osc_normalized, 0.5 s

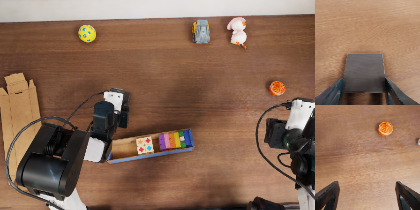R 243 -316 190, 65 -11 -75, -16 -99 0, 68. L 388 149 19, 80 -18 -57, -22 -98 0, 50. Camera 33 30 896, 37 -1 -93, -3 -100 0

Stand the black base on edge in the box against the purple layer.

[0.000, 0.000, 0.000, 0.000, 0.000, 0.000, -0.36, -0.013, -0.463, 0.280, 0.474, 0.556, -0.416, 0.10]
